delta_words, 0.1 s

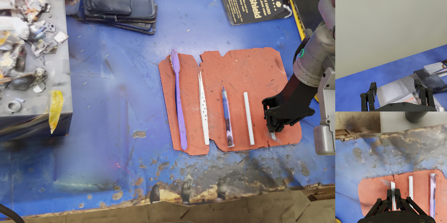R 381 691 226, 2 94 -33, -100 0 -8, 6. L -141 403 307, 18 27 95, 98 0 -19, 72. Camera 720, 24 92 32, 97 -26 0

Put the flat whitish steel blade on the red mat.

R right 6 down 13 near 1 tipaway 0 close 1
